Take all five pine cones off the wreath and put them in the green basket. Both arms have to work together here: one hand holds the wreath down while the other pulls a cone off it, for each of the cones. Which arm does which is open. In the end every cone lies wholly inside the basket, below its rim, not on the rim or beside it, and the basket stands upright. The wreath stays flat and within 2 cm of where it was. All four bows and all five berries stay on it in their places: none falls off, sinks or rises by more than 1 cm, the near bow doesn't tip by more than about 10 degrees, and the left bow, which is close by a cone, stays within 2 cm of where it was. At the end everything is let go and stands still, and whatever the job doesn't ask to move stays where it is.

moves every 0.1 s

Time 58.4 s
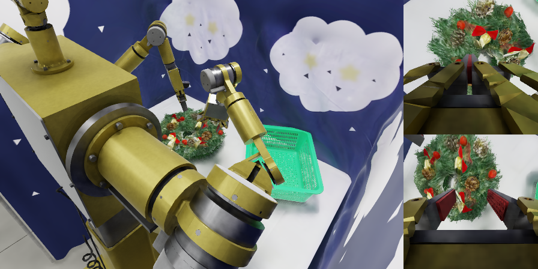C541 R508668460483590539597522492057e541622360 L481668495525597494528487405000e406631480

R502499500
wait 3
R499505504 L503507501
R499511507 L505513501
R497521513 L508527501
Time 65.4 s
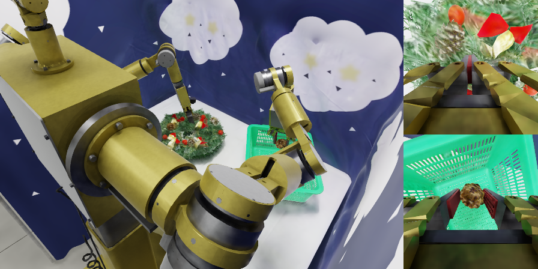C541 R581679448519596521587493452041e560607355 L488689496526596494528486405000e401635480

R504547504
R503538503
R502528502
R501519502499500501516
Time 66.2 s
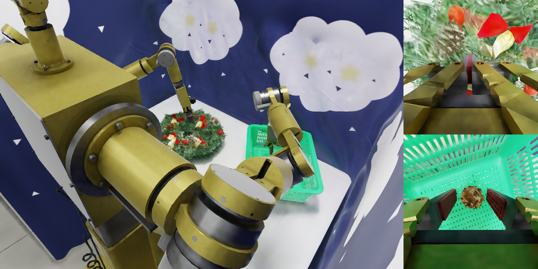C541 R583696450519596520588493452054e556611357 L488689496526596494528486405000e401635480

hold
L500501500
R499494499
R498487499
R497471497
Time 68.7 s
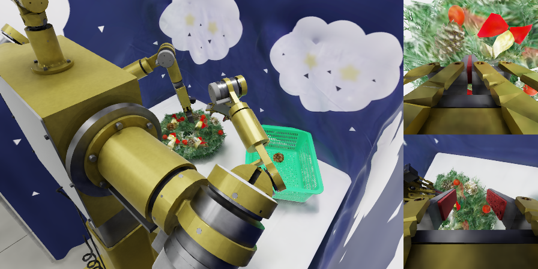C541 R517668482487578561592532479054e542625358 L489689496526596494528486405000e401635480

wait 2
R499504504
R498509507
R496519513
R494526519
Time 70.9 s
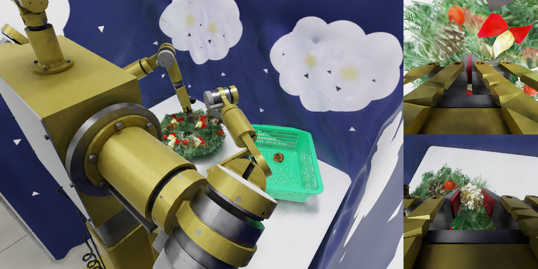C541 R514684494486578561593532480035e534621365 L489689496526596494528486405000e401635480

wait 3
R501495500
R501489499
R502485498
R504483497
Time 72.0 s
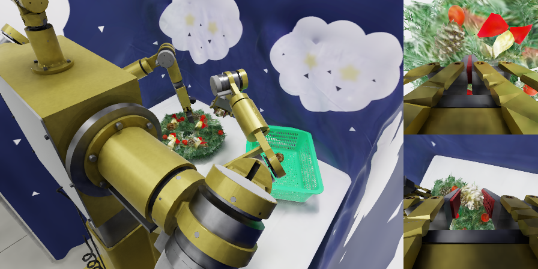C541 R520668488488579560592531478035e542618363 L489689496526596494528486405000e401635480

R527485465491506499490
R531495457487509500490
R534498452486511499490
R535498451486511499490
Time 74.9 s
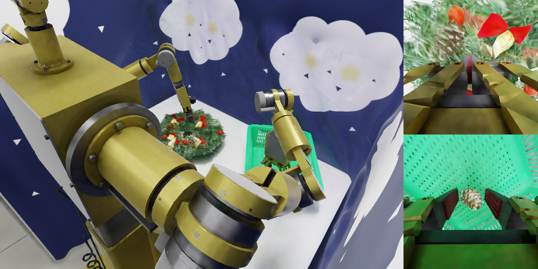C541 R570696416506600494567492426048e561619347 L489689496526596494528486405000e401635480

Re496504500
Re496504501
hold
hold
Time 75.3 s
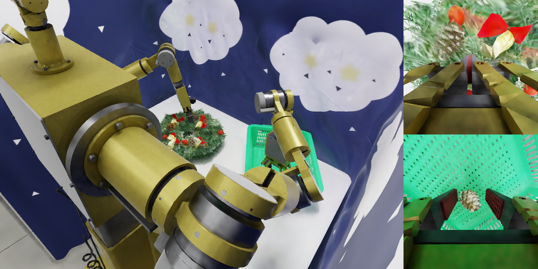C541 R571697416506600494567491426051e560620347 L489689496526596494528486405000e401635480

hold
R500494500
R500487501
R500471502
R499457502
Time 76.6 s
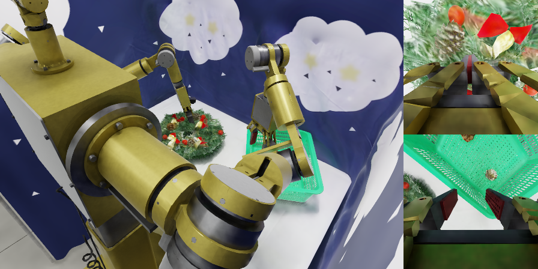C541 R548662426495600504550505414051e554611358 L489689496526596494528486405000e401635480

R441499526508513509500
R440499526508513509500
R440501526508513508500e482514504
R441503525507513508500e486512502
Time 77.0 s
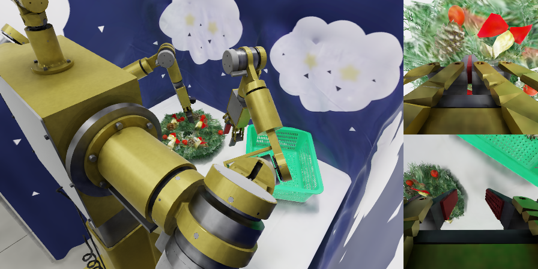C541 R525662437486598517531520407051e546617360 L489689496526596494528486405000e401635480

R442506525507512507500
R442507525507512507500
R448509521506511507500e484513500
R455510518505509506500e491509499
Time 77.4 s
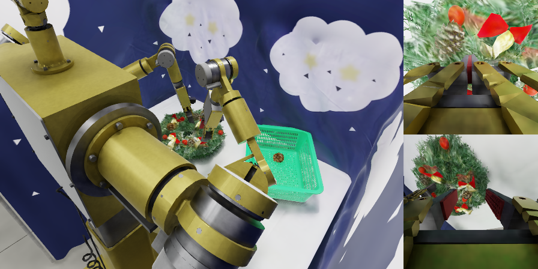C541 R499665448479593531508533406051e536624361 L489689496526596494528486405000e401635480

R472508512503506503500
R482505506502503502500
R491502503
R498501500e504497501
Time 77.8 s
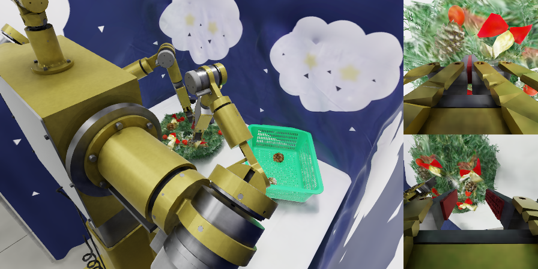C541 R492667451478591534503536407051e533627361 L489689496526596494528486405000e401635480

Re505496501
hold
hold
hold
R499505502
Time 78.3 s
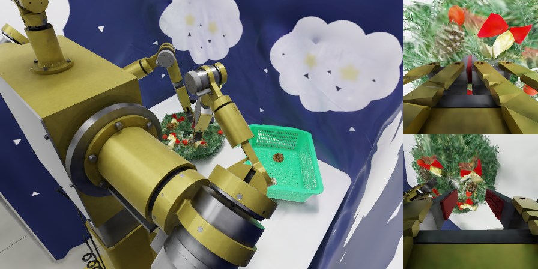C541 R492667451478591534503536407051e534626361 L489689496526596494528486405000e401635480

R498510504
R495521508
R493530512e496503500
R494526509e497501500
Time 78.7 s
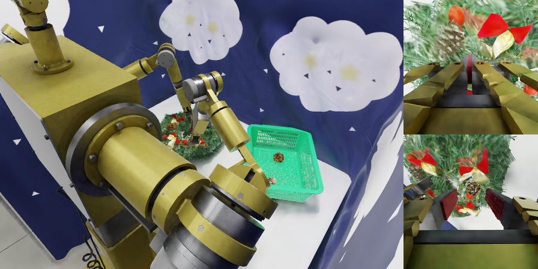C541 R489676455478591535503536407051e533628360 L489689496526596494528486405000e401635480

R496521507
R496516506
R497513504
R497510503
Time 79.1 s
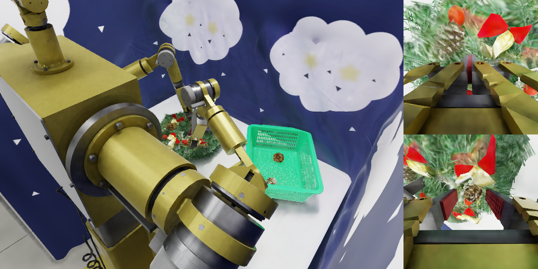C541 R488683457478591534503536407051e532629360 L489689496526596494528486405000e401635480

R498509503
R499505502500500500493
R500501500500500500493
R500499500500500500487
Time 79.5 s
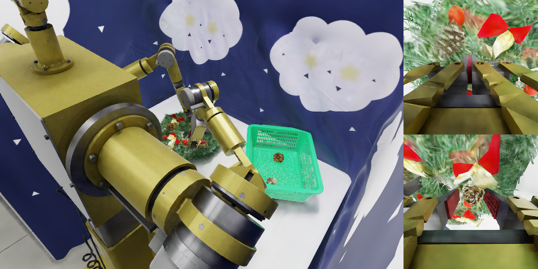C541 R488685458478591534503536407043e531629360 L489689496526596494528486405000e401635480

R500500500500500500487
R500500500500500500487
R500500500500500500487
R500500500500500500493
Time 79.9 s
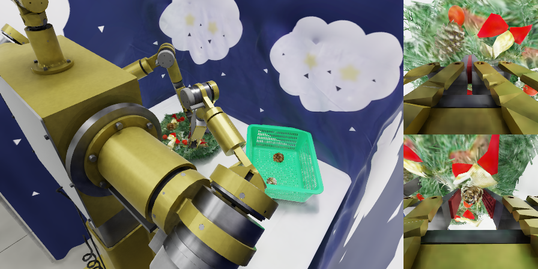C541 R488685458478591534503536407038e531629360 L489689496526596494528487405000e401635480

R500500500500500500493
R500500500500500500493
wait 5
R499494500
R499489500
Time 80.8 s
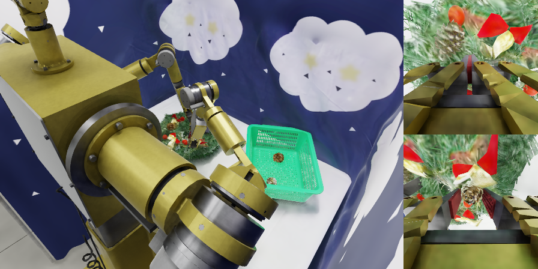C541 R488684458479592534503536407038e531629360 L489689496526596494528487405000e401635480

R500485498
R502482497
R508472493
R513464489 Le496498506
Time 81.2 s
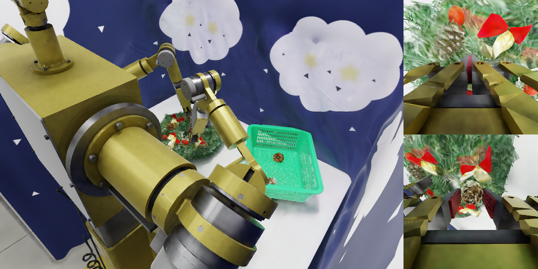C541 R490673455478592534503536407038e533626362 L489689496526596494528487405000e401635480

R523467490499502499490 Le496497507
R531473491498504498490
R542485494496506497490 L498494501
R550495496494508496490e522479501 L496487501
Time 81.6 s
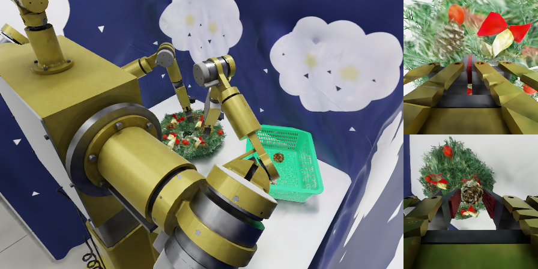C541 R505664452484594531497531405038e540620363 L487688496525597494528487405000e400634482

R558499496493511495490e524477501 L494476502
R564499496493511494490 L493467502
R564499495493511494490 L491471500500495500540
R564500495493511494490 L489478498499490501540
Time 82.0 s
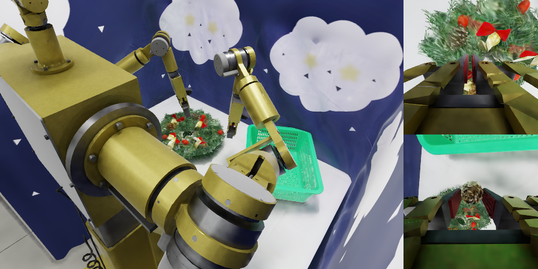C541 R532664450497598522484521404038e548610363 L483676496524597495534487407016e401632483

R564502494494511495490 L486485494498484503540
R564503492494511495490 L484489492498478504530
R556504492494509495490e513475501 L482491490498475504517
R549504492494509496490e510475502 L480491489498473504509
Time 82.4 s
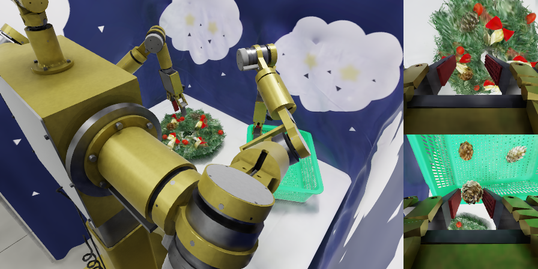C541 R557666447506599513470514406038e553601364 L475671493519598500565487425054e404634478

R534503494496506497490 L480490488498472505500e506503490
R519501497498503498490 L480490488497472505500e507500493
R509500498 L482491490498476504500
R502500500 L484492491498479503500
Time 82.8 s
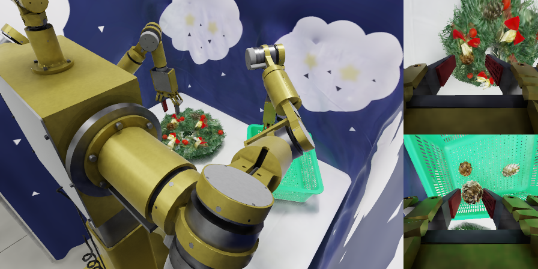C541 R565667446509599509466512407038e554597364 L467668489512599502589491454055e407635474

L490495493499486502500
R500500500500500500487 L495497495499492501500e498497508
R500500500500500500493 L498498498499497501500e495497512
R500500500500500500493 L499499502
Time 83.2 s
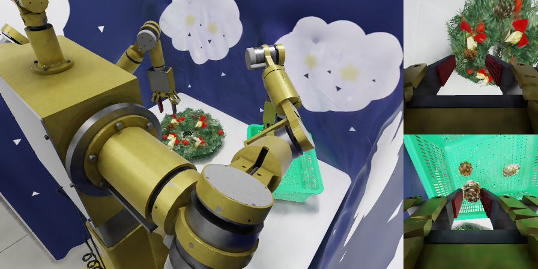C541 R565667446509599509466512407032e554597364 L463666487509600502595492469055e408634474

R500500500500500500493
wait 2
R500505500
R501511500
R501525501
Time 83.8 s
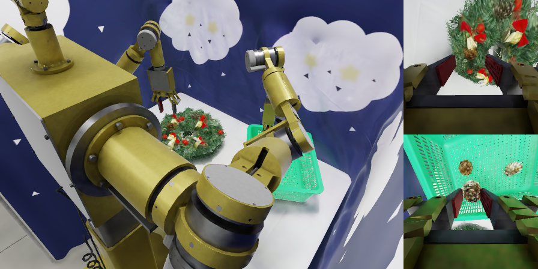C541 R565671446509599510466512407032e553599364 L463666487508600502595493468055e408634474

R502537503
R502544502
R502546502
R501537501
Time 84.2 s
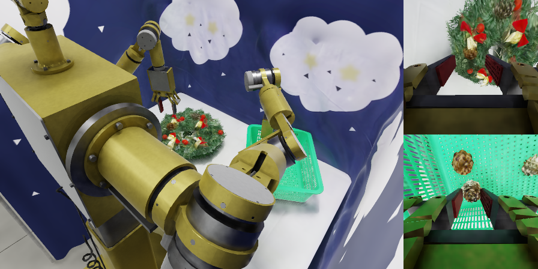C541 R566687448509599510466512407032e551604364 L463666487508600502595493468055e408634474

R500528500
R500519501500500500521
R500513500500500500521
R500507499500500500517
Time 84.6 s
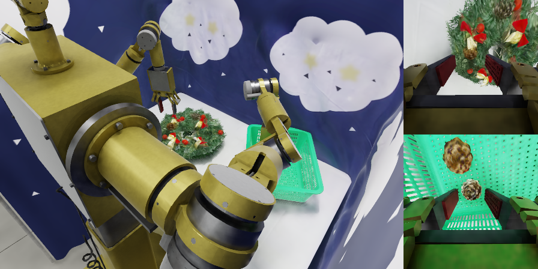C541 R566696448509599510466512407050e549606364 L463666487508600502595493468055e408634474

hold
hold
hold
hold
R500494500
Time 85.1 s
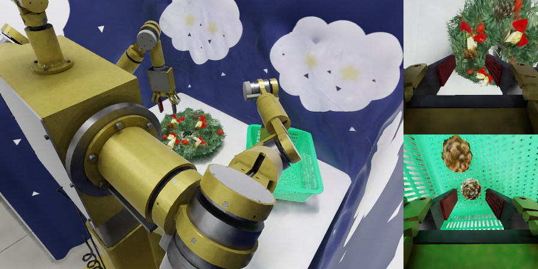C541 R566696448509599510466512407051e549606364 L463666487508600502595493468055e407634474

R499487500
R499471499
R498458498 Le492497513
R497449498 Le491496517
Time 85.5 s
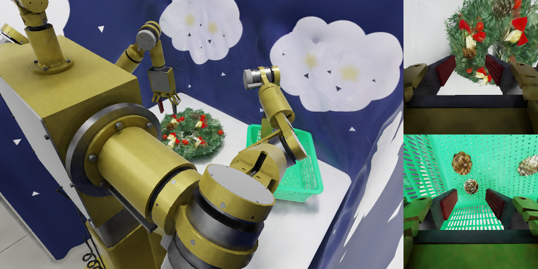C541 R566682447510599509466512407051e552603364 L464666486508600501595493468055e407634476

R498445497 L498500501
R491453502502502502493 L500500500
R483464505503504503493
R468478510505507506487 Le492496515
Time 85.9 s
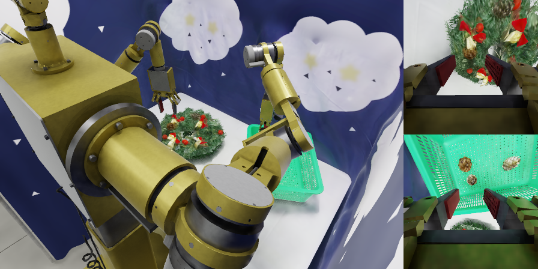C541 R562665447507599511463513408044e554597365 L464666486509600502594492468055e406633477

R456489515506511510487 Le491495515
R448495517507513512487 L498500501
R442497520509514513487e493517498 L499501499
R441502519508513512487e494518497 L500501499
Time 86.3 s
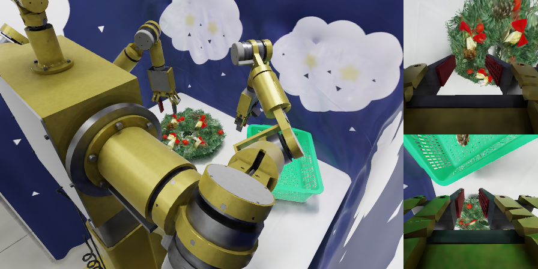C541 R536662456492597524440514421022e549604365 L463666487508600502594493468055e404632480

R445505518507512511487
R458509513505508509489 Le494496511
R469510509503505506491 Le494495511
R479510506502504504493e499507497
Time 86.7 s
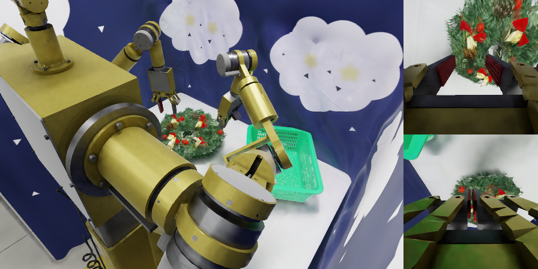C541 R519665461484593532429511430001e545612364 L463666486508600502595493468055e403631483

R483509505502503503500e502504497
R482517509502504502500 L501506500
R475526513502504503500 L502512500
R479534515501502503500 L502524499
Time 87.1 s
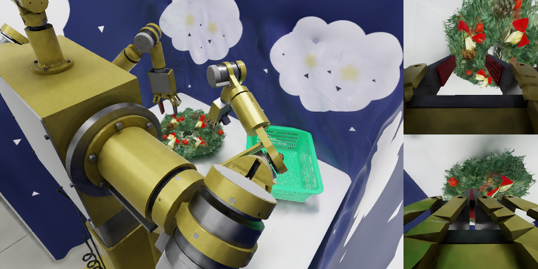C541 R511674466481591536425510435000e542616364 L465670487509600502594492468055e402633482

R486538516 L503535499
R491530512 L502532499
R494522508 L500526499
R497515504 L500519500
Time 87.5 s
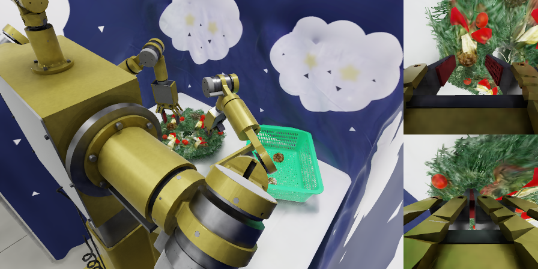C541 R507685471481591536425510435000e537618365 L466682486509600502594492468055e397637481

R499511501 L500515500
R499508501 L500512500
R499508500 L500510499
R500504500 L500506499500499500493
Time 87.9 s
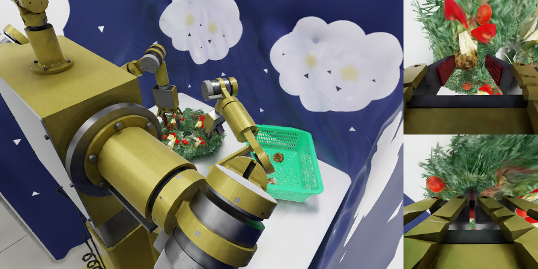C541 R507688472481591537425510435000e536619365 L466686487509600502595492468054e395639480

L499502500500499500493
L500500500500500500487
L500500499500500500487
L500501499500500500487
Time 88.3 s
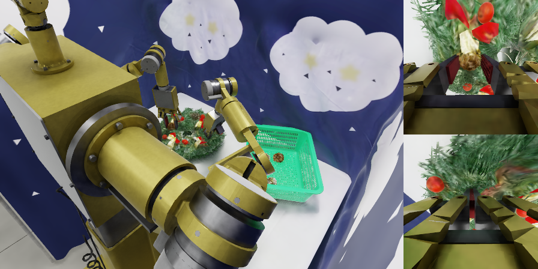C541 R507688472481591537425511435000e536619365 L466687487509600503595493469038e395639480

L500501500500500500487
L500500500500500500487
L500500500500500500493
L500500500500500500493
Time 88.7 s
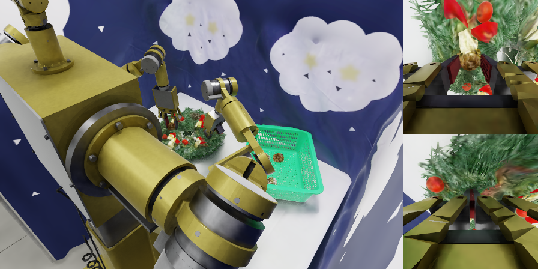C541 R507688472481591537425511435000e536619365 L466687486509600502595492469036e395639481

L500500500500500500493
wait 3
L499496496
L497491493
L497487493
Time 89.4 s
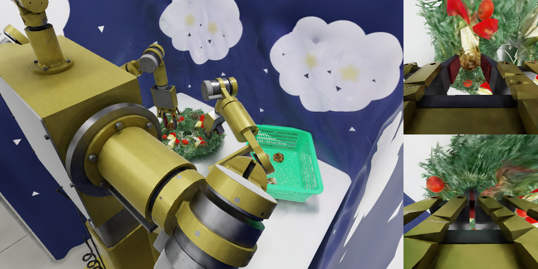C541 R507688472481591537425511435000e536619365 L465685485508600502595493469036e396638480

L498484493
L499472495
L501462497
L513464497497505497490
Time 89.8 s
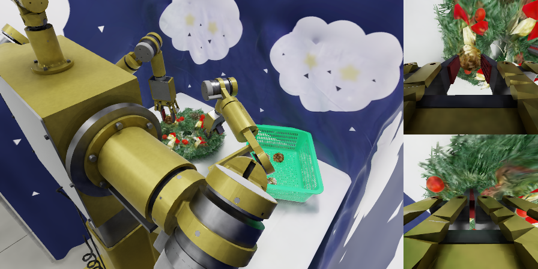C541 R507688472481591537425511435000e536619365 L464674483508600502595493469036e400635480

L522469496495509494490
R502496498 L535477493493515491490
R503491496 L546484491491520489490
R506478494 L551486491489521488490
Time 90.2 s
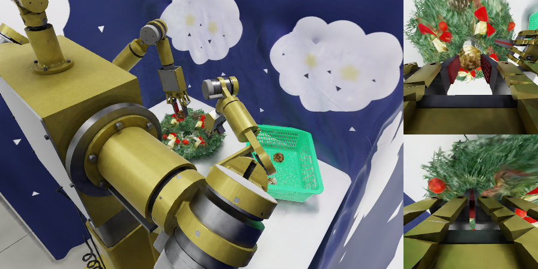C541 R508686470481592536425510435000e537619364 L482664479521596485580474446036e406627484

R509467492501500501500 L553485490488522487490
R507460495506501506540 L548485492489520489490
R505458497510502511540 L543488493491518491490
R503455498513502515540 L529491495494512493490
